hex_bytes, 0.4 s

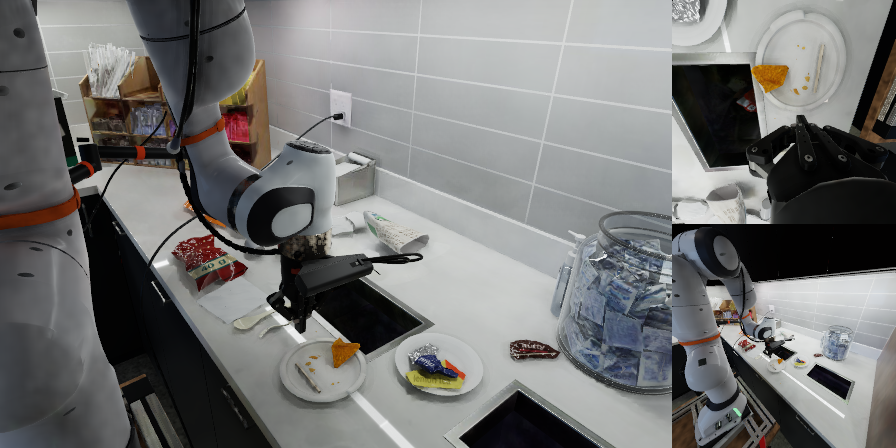R -66 524 642, -7 100 3, -82 -4 -57, 4. Camera 574, 0 44 90, 100 0 0

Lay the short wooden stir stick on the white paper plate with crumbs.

A3C84B7E37FD807821FFF
